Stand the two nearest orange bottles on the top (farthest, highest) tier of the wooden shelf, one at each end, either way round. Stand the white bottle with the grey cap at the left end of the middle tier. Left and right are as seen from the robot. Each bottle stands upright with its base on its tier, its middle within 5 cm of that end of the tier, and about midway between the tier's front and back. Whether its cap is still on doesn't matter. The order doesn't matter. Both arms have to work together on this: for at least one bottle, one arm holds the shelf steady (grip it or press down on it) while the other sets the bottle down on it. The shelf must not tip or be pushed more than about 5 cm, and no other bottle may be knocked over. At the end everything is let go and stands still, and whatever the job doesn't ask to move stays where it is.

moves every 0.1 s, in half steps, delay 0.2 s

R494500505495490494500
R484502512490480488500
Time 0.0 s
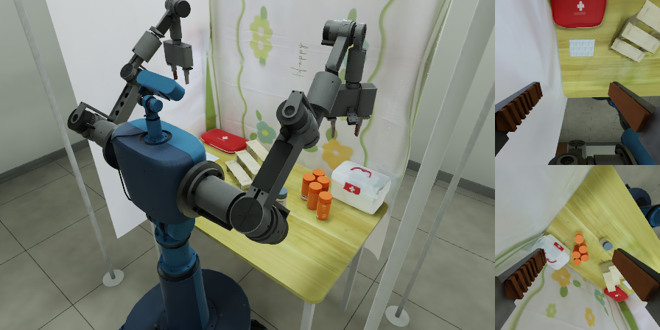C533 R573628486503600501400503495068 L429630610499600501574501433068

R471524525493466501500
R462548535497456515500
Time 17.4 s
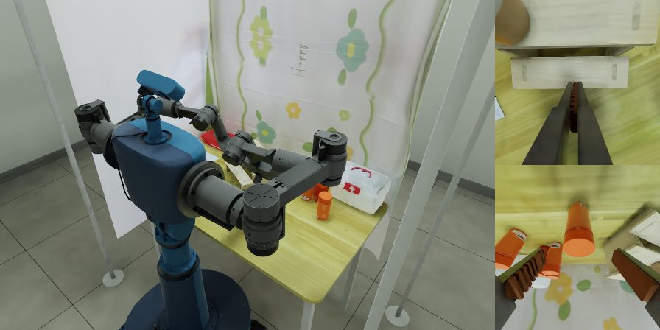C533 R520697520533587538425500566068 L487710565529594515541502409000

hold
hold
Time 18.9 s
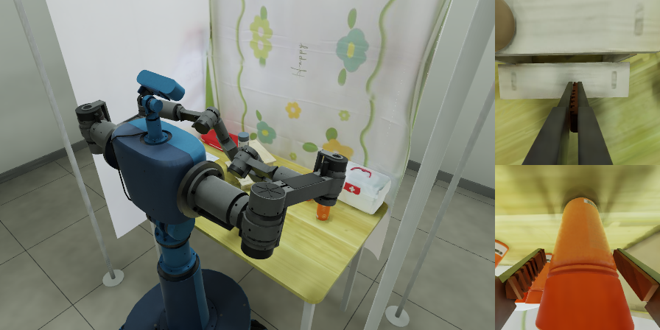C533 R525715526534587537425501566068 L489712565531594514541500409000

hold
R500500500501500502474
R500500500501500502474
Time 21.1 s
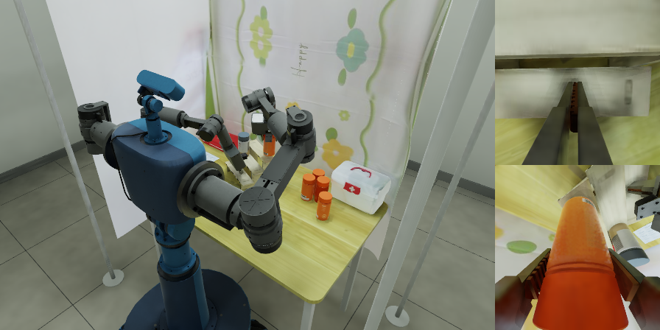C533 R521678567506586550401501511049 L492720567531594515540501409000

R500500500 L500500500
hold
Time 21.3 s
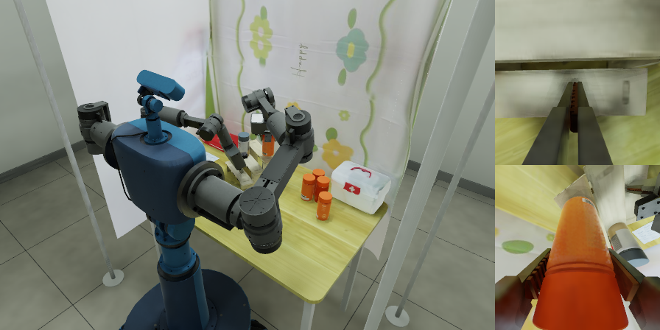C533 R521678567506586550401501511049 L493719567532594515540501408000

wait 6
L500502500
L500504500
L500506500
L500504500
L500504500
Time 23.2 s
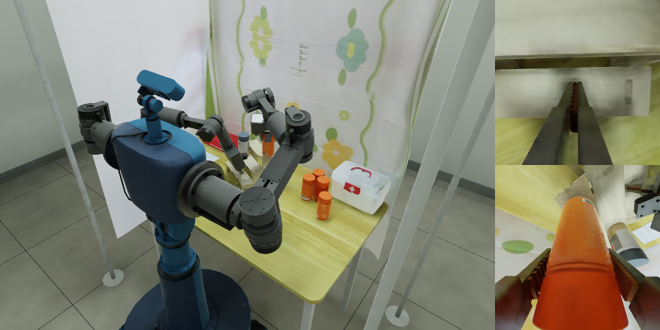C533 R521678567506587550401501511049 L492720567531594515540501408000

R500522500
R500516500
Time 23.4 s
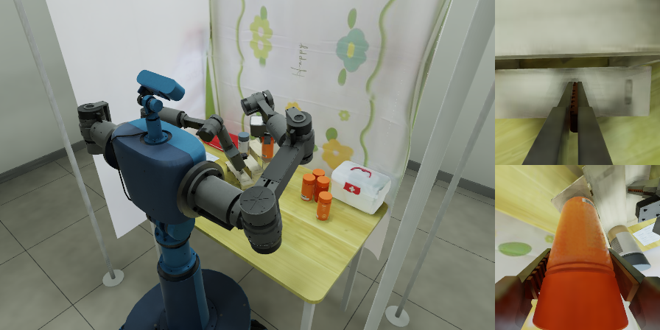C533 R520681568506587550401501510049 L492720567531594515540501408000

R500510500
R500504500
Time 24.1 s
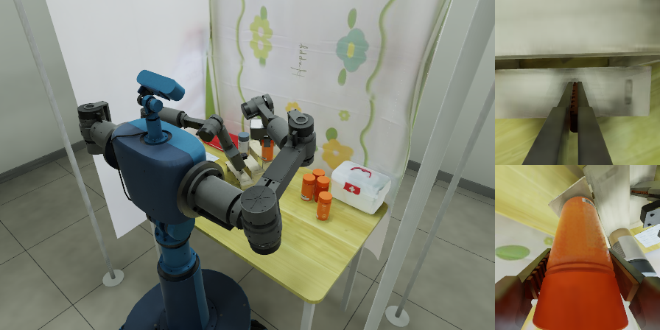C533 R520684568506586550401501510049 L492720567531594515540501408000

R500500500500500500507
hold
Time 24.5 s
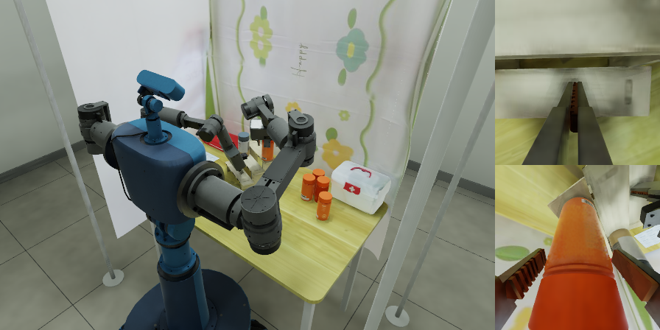C533 R520684568506586550401501510067 L492720567531594515540501408000

R500486494
R500470487
R498446476
R497428469
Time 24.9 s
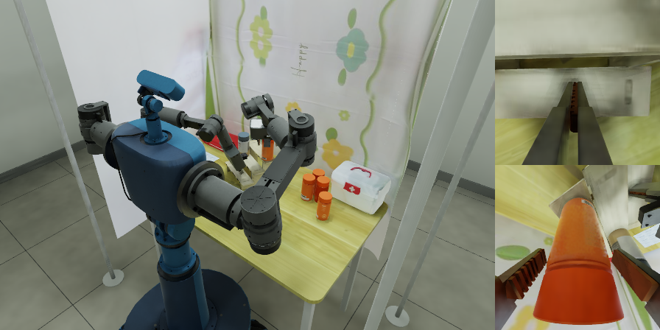C533 R520682567506587550401501510067 L492720567531594515540501408000

R512428450500518497500
R523436432500534494500
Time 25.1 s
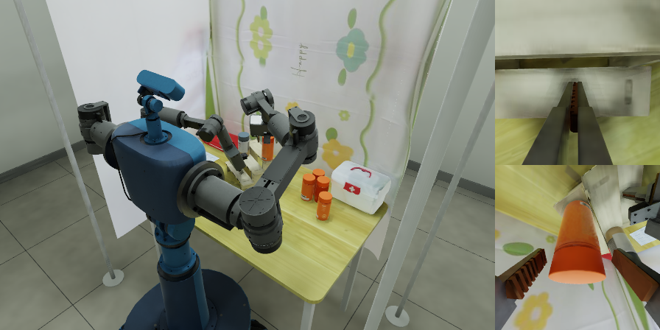C533 R520678565506587550401501510067 L492720567531594515540501408000

R543462424502546487500
R557486422503558485500
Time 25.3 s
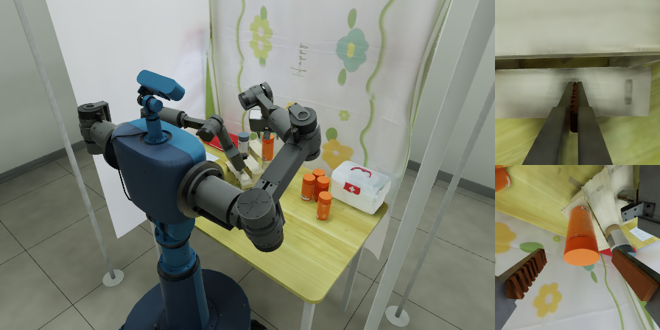C533 R521669558511587549402501520067 L492720567531594515540501408000

R569512417504566480500
R576530416506570476500
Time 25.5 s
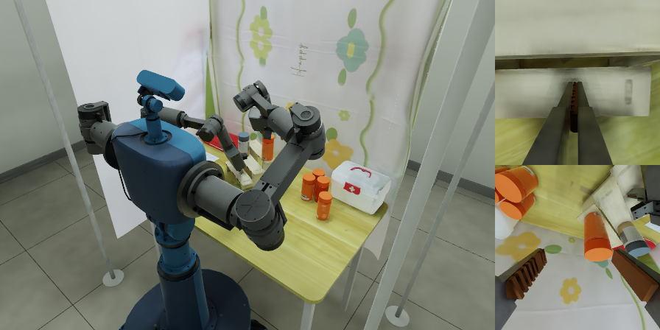C533 R526666549525585546408505539067 L492720567531594515540501408000

R580548415508572475500
R581558417510574475500
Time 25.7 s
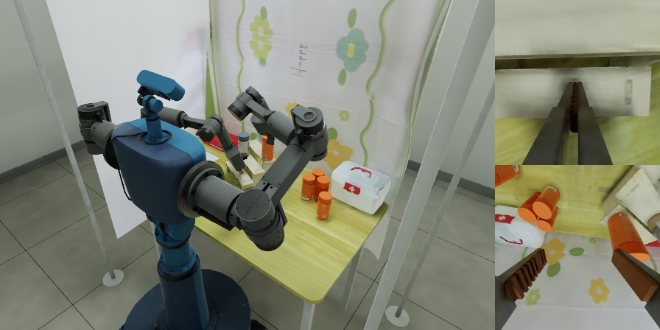C533 R534668540542582539423510563067 L492720567531594515540501408000

R578568419513572475500
R577572421515570474500 L500502500
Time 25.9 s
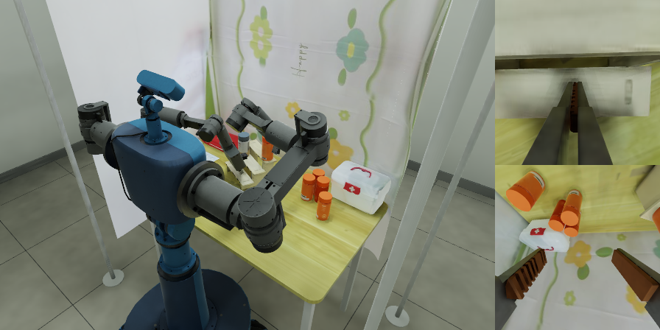C533 R543673531559576527445513583067 L492720567531594515540501408000

R569570427514564477500
R563570432514560477500
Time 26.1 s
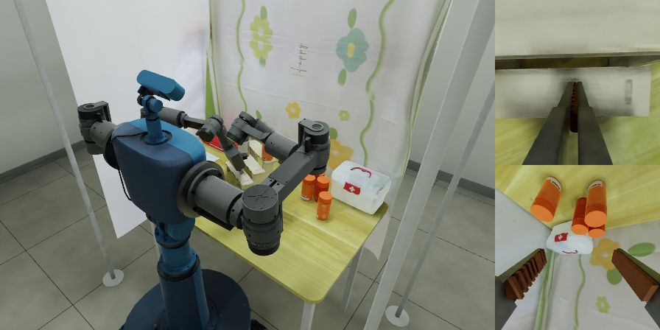C533 R552680522572568513471512595067 L492720567532594515540501408000

R551558446514550480500
R540548455511540482500
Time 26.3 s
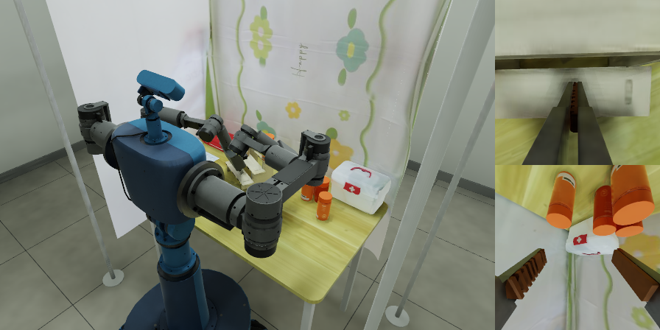C533 R558686516578563502490509599067 L492720567532594515540501408000

R520526477505520490500
R503508495
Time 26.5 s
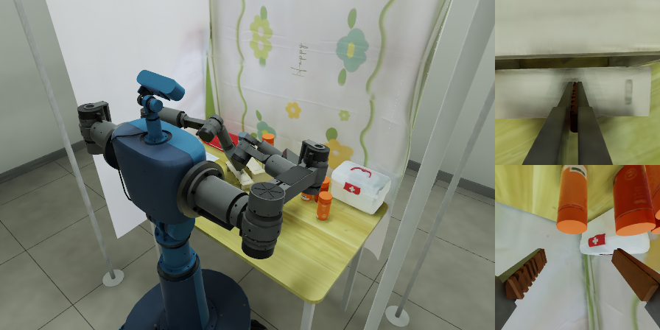C533 R565693509582556487514502599067 L492720567532594515540501408000

hold
hold
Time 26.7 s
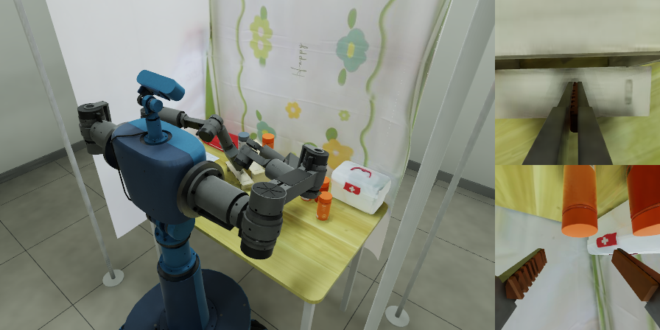C533 R566695507583554483520500598067 L492720567532594515540501408000

hold
R510518499
R519538497
R523552496
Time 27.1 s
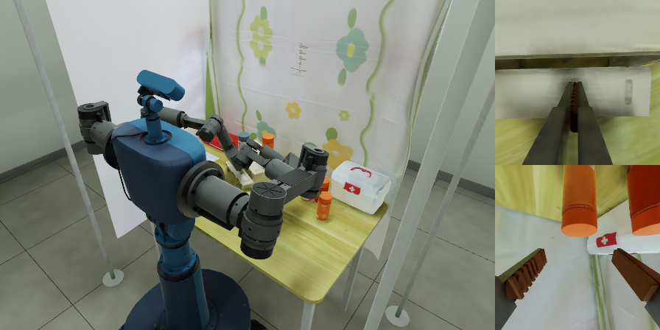C533 R567696507583553484519500598067 L492720567532594515540501408000

R524558495
R522552495
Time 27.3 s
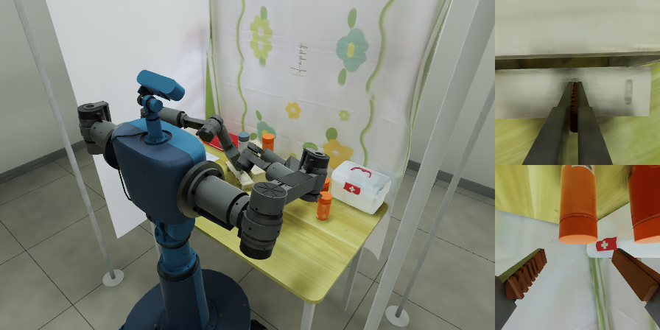C533 R568700507583553484519500598067 L492720567532594515540501408000

R522546495
R515530495
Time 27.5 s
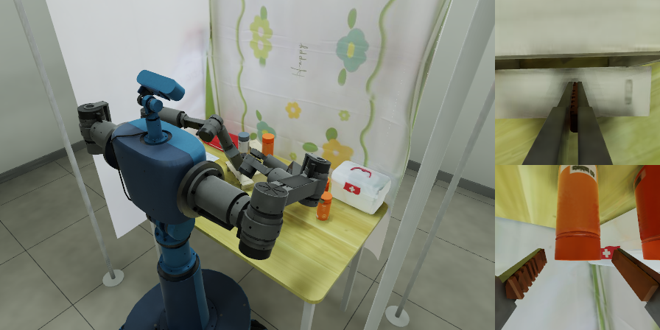C533 R571706507583553484519500598067 L492720567532594515540501408000

R509520498
R504510499
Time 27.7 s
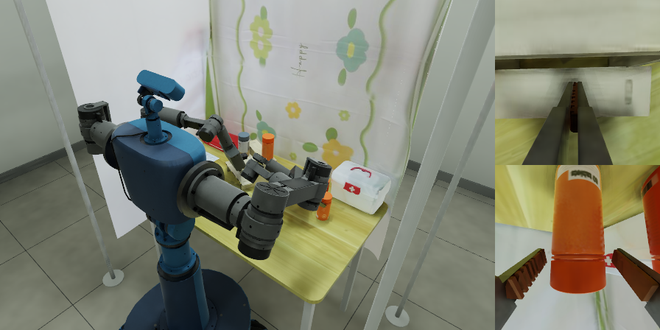C533 R573710506583553484519500598067 L492720567532594515540501408000

hold
hold
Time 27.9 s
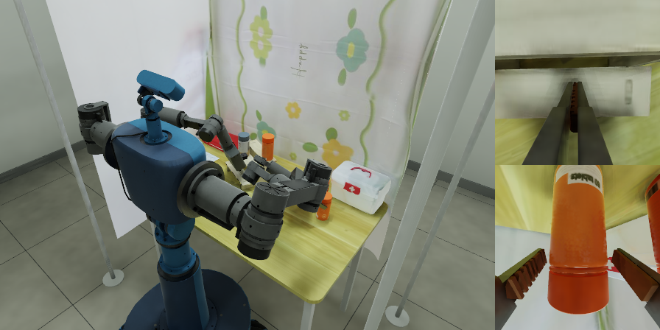C533 R574712506583553484519500598067 L492720567532594515540501408000

hold
hold
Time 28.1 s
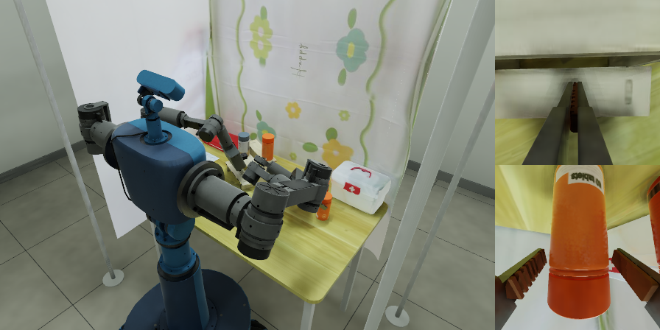C533 R574712506583553484519500598067 L492720567532594515540501408000

R500500500500500500474
R500500500500500500474
R500500500500500500492
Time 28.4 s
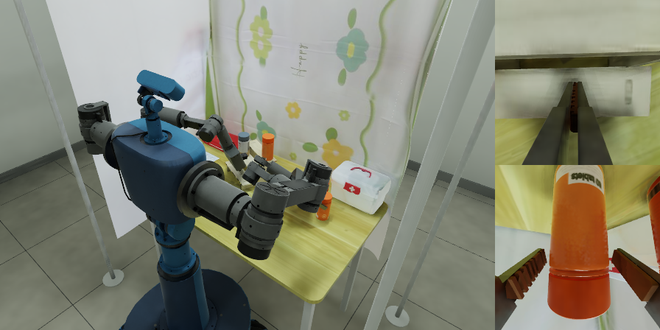C533 R574712506583553484519500598059 L492720567532594515540501408000

R500500500500500500493
R500500500500500500493
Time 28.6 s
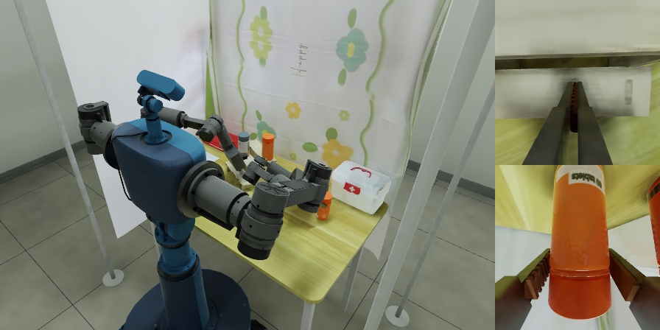C533 R574712506583553484519500598050 L492720567532594515540501408000

R500500500500500500493
R500484500
R500468500
R487436506500496500490
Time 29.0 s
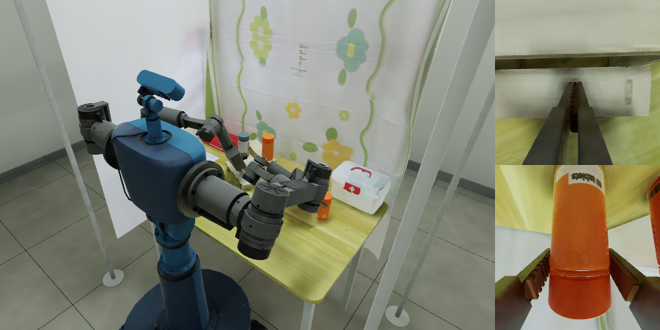C533 R574712506583553484519500598050 L492720567532594515540501408000

R472410511500492500490
R464396526500488500490
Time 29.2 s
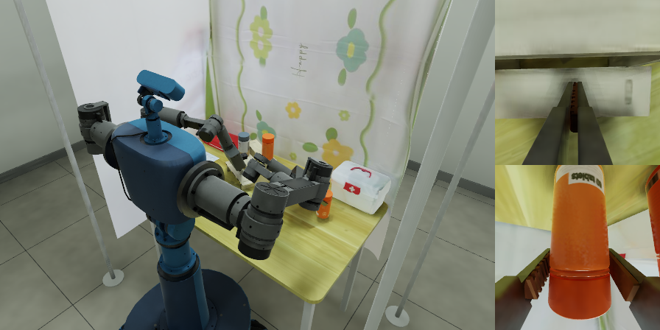C533 R573707506583554484519500598049 L492720567532594515540501408000

R460388540500484500490
R457390561500476500490
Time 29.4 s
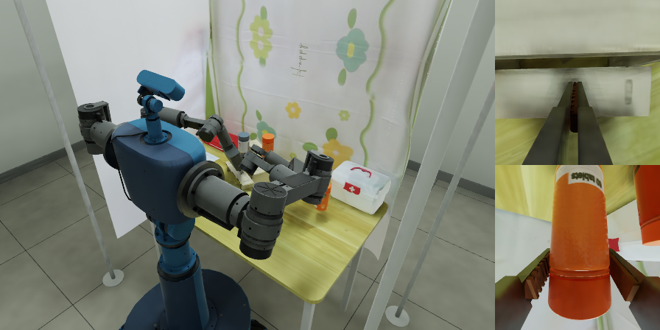C533 R570697508583554486516501599049 L492720567532594515540501408000

R459390578502472499490
R459398593503466500490
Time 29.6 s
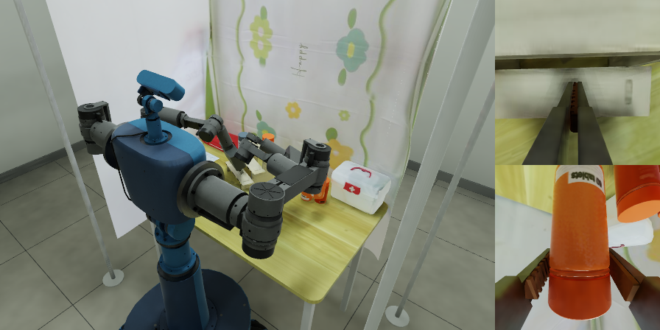C533 R566686513584554492508501600049 L492720567532594515540501408000

R460408603503462500490
R462420609502460499490
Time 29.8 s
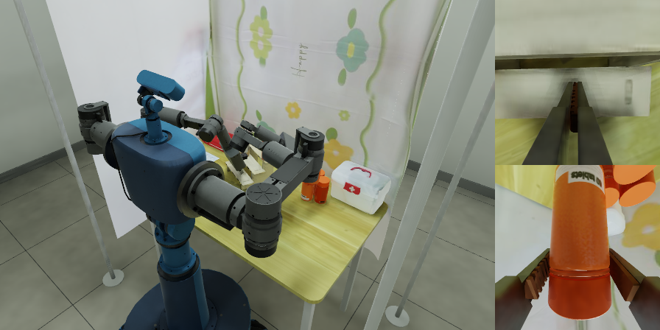C533 R562674522584554502497501600049 L492720567532594515540501408000

R460426619502456499490
R457438622503454500490
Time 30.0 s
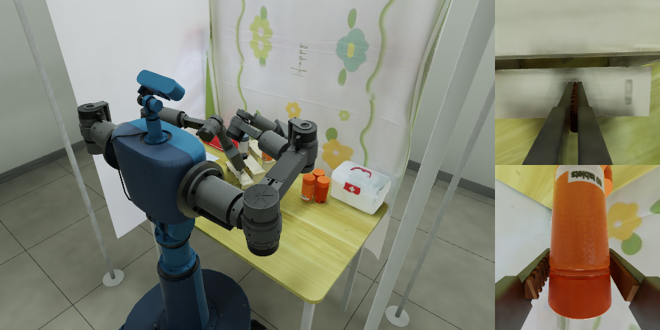C533 R558665533583554515482501598049 L492720567532594515540501408000

R454444624501450502490
R450460622501448502490
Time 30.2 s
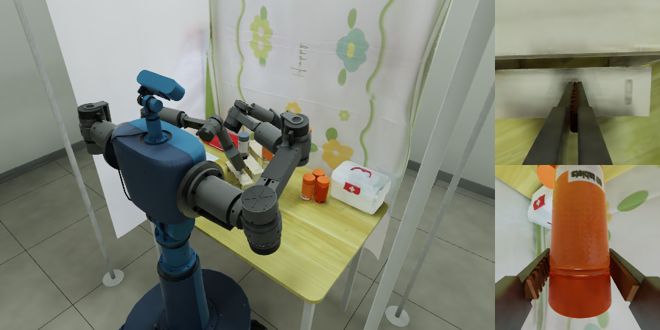C533 R554658546579554529465501594049 L492720567532594515540501408000

R444468622503446500490
R436484616502444499490
